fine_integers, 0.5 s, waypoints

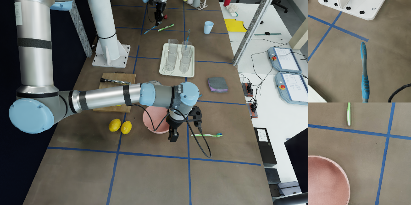R 456 -745 219, -13 3 -99, 12 -99 -5, 88. L 344 257 141, -18 -34 -92, -48 85 -22, 6. Camera 403 -1121 985, -3 57 -82, 100 7 1
45596,-74489,21852,-30905,-1853,1932,8756,34392,25733,14081,6703,-27739,4292,630

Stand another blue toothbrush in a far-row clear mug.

45597,-74487,21854,-30905,-1853,1932,8760,40431,17142,28367,3483,-33059,5915,0
